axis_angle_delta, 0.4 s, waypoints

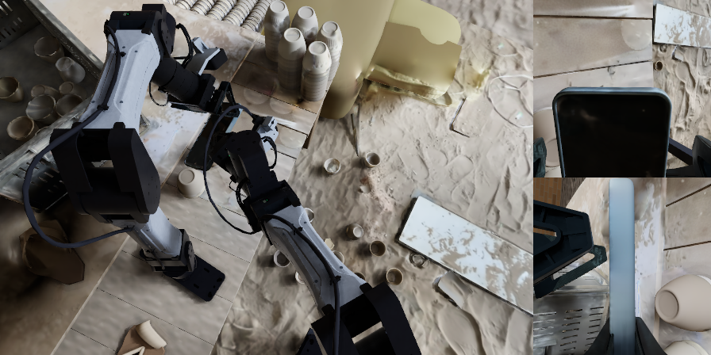R 261 258 144, 38 80 -47, 11 -54 -83, 12. L 309 298 158, 26 -48 -84, 6 -86 51, 96. Camera 48 13 785, 28 17 -94, 53 -85 0

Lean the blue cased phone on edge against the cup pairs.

right position: 0.1 0.1 0.6; rotation: 0.88 -0.47 0.03 1.3; gripper: 0.0
left position: -4.7 2.6 7.6; rotation: 0.04 -0.14 0.99 24.3; gripper: 9.6
